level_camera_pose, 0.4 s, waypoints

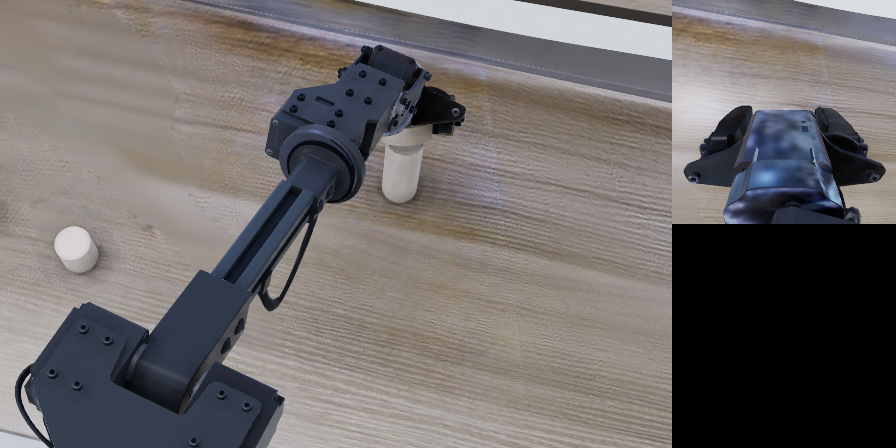R 50 732 385, 20 90 39, 98 -16 -13, 51. Camera 836, 0 93 38, 100 0 0
R513683346520590539598484487051

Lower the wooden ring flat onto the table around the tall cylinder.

R512687347519591538598485489051
